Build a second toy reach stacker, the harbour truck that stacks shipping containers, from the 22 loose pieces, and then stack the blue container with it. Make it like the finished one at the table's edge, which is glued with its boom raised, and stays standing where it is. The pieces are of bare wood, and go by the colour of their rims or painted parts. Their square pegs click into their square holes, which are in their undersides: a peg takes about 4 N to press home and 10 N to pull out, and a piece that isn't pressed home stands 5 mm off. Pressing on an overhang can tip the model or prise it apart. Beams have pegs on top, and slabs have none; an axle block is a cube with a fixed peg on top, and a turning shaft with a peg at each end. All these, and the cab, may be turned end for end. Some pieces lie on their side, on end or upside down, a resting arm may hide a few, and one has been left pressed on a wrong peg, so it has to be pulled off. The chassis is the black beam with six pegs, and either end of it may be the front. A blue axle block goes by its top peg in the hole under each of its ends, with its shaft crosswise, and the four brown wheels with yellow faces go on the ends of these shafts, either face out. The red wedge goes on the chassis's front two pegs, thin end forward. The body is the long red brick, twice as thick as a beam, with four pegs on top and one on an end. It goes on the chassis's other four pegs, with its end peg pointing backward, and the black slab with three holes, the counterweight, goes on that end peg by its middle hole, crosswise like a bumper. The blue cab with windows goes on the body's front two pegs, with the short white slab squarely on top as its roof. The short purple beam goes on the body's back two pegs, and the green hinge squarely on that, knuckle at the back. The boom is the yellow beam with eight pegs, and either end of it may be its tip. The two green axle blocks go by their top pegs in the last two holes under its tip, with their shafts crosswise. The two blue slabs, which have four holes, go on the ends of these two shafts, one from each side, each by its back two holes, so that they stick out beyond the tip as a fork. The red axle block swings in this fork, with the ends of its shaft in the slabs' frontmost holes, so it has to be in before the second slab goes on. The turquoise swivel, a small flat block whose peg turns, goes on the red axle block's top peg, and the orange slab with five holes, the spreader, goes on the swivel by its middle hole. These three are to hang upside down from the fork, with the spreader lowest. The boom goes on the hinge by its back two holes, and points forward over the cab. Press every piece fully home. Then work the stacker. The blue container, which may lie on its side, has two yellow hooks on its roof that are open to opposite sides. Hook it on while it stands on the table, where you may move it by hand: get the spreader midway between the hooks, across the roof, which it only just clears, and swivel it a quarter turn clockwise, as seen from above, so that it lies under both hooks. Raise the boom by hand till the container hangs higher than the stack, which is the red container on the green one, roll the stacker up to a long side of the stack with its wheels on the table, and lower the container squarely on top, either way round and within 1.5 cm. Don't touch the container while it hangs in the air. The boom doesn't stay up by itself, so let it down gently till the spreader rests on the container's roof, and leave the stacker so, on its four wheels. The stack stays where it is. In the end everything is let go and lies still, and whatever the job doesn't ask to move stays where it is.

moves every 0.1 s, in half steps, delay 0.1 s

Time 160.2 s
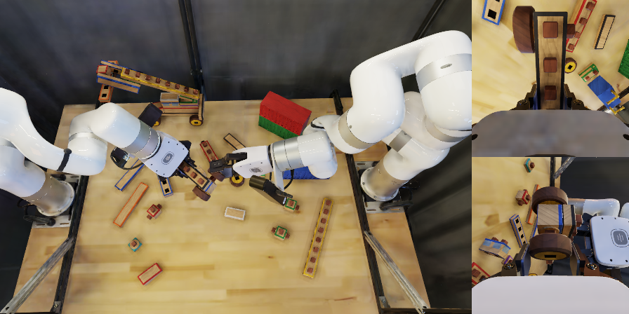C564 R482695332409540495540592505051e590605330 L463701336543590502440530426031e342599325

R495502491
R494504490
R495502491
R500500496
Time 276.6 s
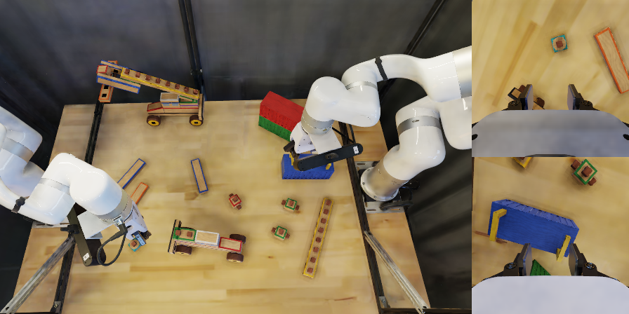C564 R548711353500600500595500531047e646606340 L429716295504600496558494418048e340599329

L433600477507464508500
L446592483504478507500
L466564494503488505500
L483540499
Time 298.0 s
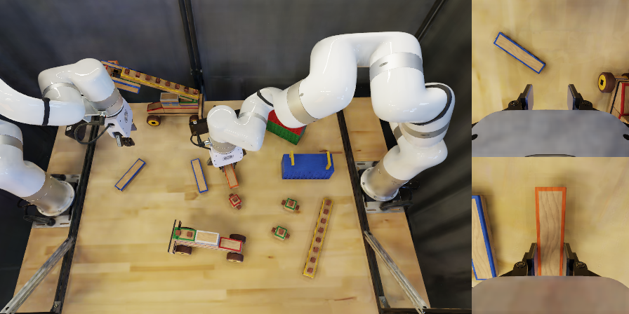C564 R489740355500600500405500469031e573614339 L412711369500600500505500400047e326602322

R503510501
R504508500
R504508500
R504506500
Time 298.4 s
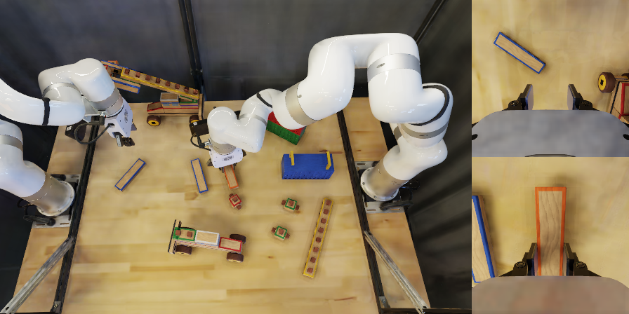C564 R489741355500600500405500469031e572614339 L412711369500600500505500400047e326602322

R504506500501500497490
R504506500
R504504500
R504504500
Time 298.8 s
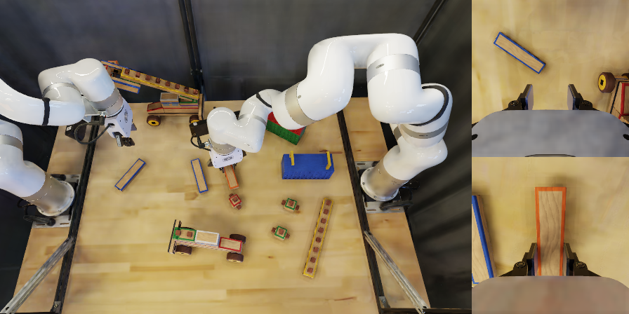C564 R489742355501600500405501469031e572615339 L412711369500600500505500400047e326602322

R504504500
R504504500
R504504500
R504504500
R504504500
R503502501500500500514
R499500503500500500511
R501500502500500500508
hold
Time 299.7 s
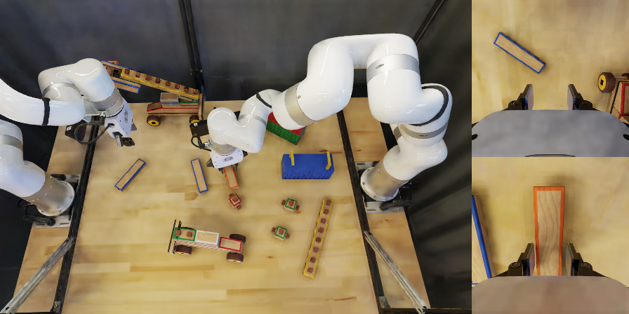C564 R489742355501600500405501469040e572615339 L412711369500600500505500400047e326602322

R499508498
R497516499
R499520498
R499520498
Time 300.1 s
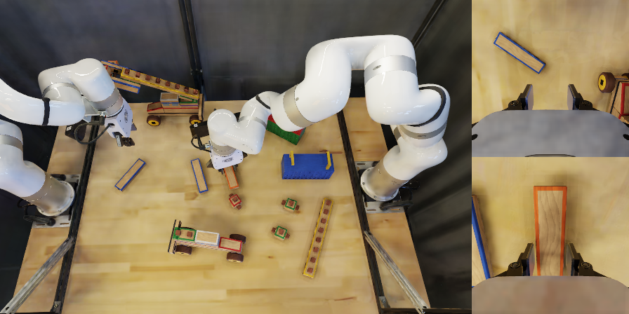C564 R489744355501600500405501469041e571615339 L412711369500600500505500400047e326602322

R499512498500500500479
R500504500500500500479
R498498501500500500485
R498498501500500500489
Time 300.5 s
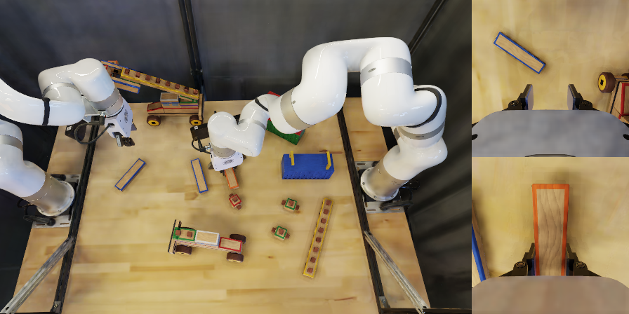C564 R489746355501600500405501469031e569617338 L412711369500600500505500400047e326602322

R498498501500500500489
R498498501500500500489
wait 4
R500490500
R500480500
R502456487501516502490
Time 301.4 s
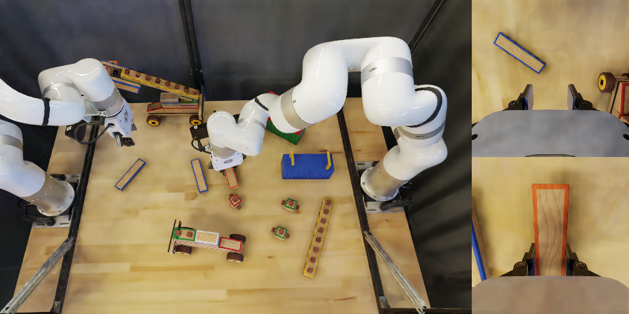C564 R489745355502600500405502469031e570616338 L412711369500600500505500400047e326602322

R504438475501532502490
R507442449499560503490
R512456435501588502490
R520466423500592500490
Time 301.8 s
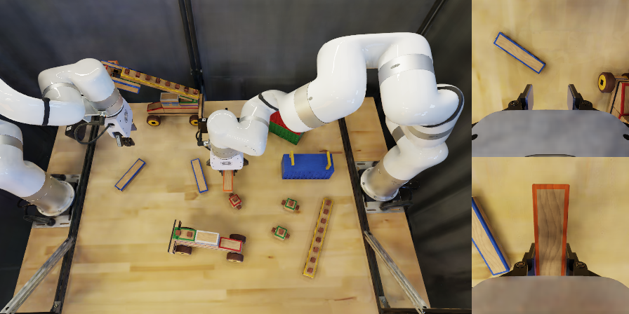C564 R490735346501600500400501508031e577611335 L412711369500600500505500400047e326602322

R518466424501592502490
R516472430501588502490
R515478431501582502490
R511508456500552500490
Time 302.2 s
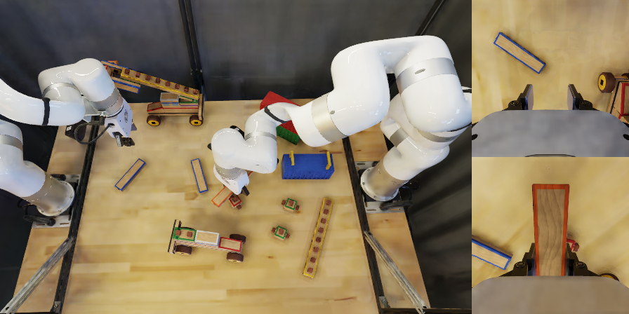C564 R494729329500600500431500572031e583608330 L412711369500600500505500400047e326602322

R504534479498522501490
R507538496500512500490
R506528499
R502512499
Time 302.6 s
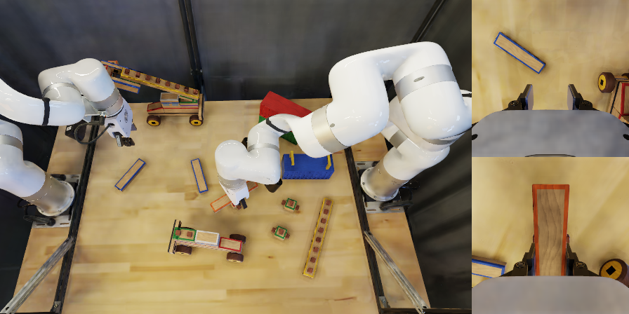C564 R495733325500600500445500584031e583609327 L412711369500600500505500400047e326602322

R502504499
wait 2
R502502499
hold
R502504499
R502506499
R503508501
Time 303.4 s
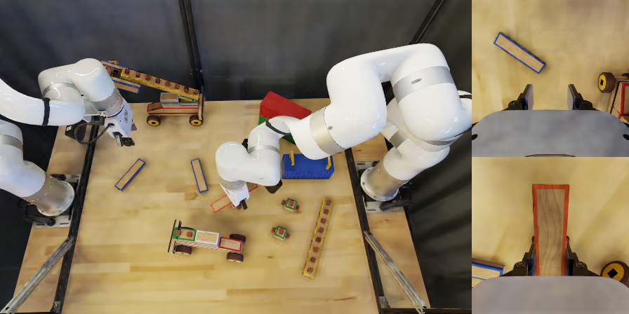C564 R495735325500600500445500584031e582610327 L412711369500600500505500400047e326602322

R503510501501500497490
R503506501
hold
hold
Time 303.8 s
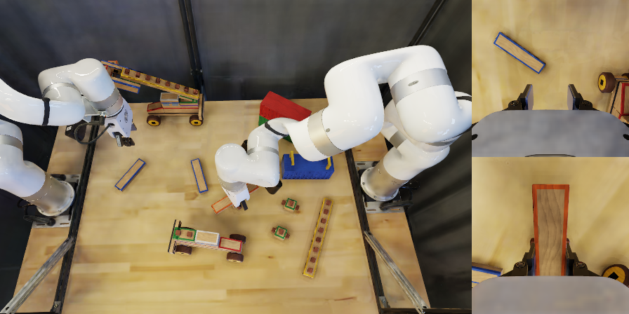C564 R496736325501600500445500584031e581610326 L412711369500600500505500400047e326602322

hold
R498504501
R498510501
R500512500
R503510501
R503508501
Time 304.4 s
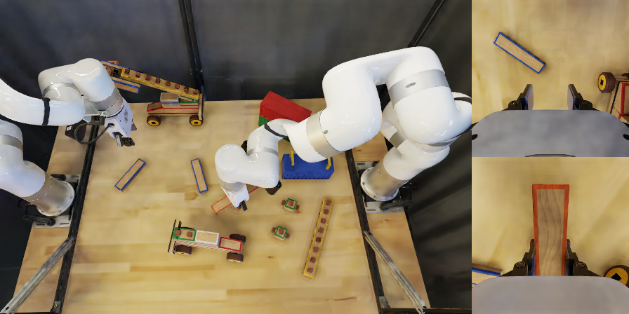C564 R495737325501600500445500584031e580611326 L412711369500600500505500400047e326602322

R504506500
R504506500
R505506501
R505504501
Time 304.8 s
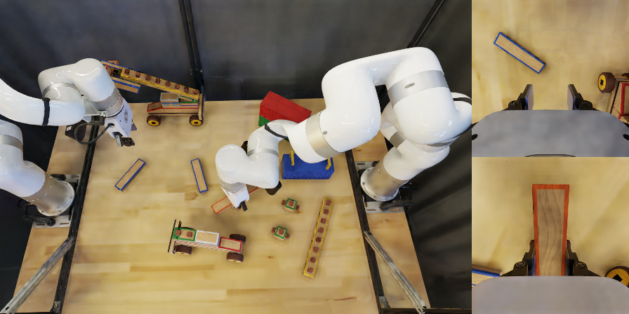C564 R495738325500600500445500584031e580611326 L412711369500600500505500400047e326602322

R504504500
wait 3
R503504501
R504506500
R504506500
R504506500
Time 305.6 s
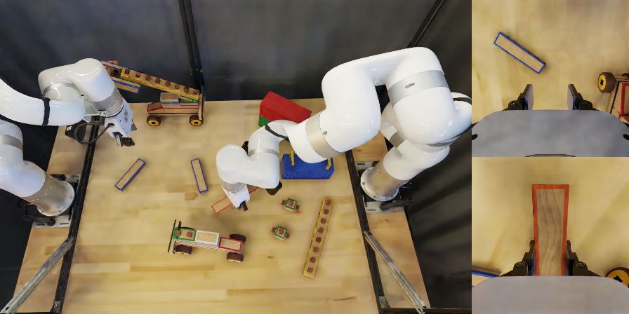C564 R496738325500600500446500584031e580611326 L412711369500600500505500400047e326601322

R504506500
R504506500
R504506500
R504506500
R504506500
R504506500
R503502501 L517508497500482500500
R501496502 L533516492500464500500
R500472500 L559532486501440502500
R500448500 L583542479500416500500
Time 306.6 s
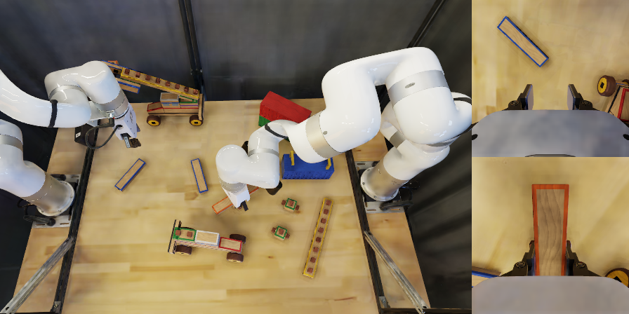C564 R496738325501600500445501584031e582610327 L418713368501600500528500404047e332600324

R515422502 L590550475499412503500
R541410503 L590552475498412504500
R570412505 L592552475498410501500
R589418505 L592552475499410503500
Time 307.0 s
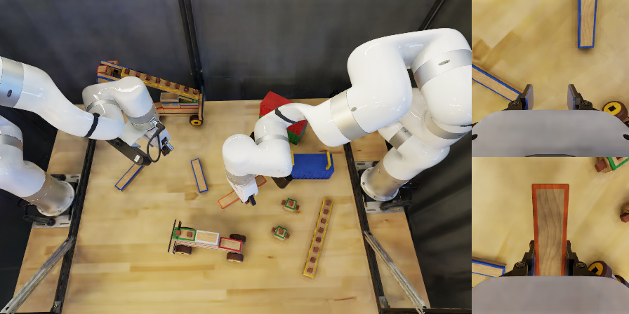C564 R501725325502600501445500584031e591605332 L434721364501600500580499440047e351599329

R574440503 L593552473499412503500
R550456498 L595552476498412501500
R524478497 L573558482498432501500
R505492497 L554562489501452502500
